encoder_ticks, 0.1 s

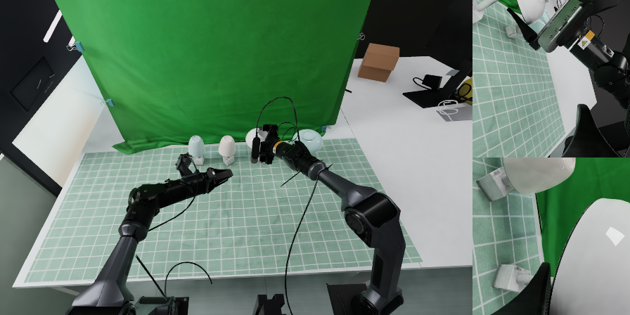R joints 27 116 -93 -18 11 -53, 533 -28 205, 80 35 -49, 55 -10 83, 87. L joints -2 71 -51 -83 56 32, 302 104 304, 47 -85 -26, -23 -40 89, 32. Camera -84 70 855, 64 0 -77, -3 -100 -2
2361,3363,995,1839,2171,1449,87,2027,2853,1463,1102,2683,2412,32

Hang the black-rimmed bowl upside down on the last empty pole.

2353,3397,922,1823,2251,1391,81,2027,2853,1463,1102,2683,2412,32
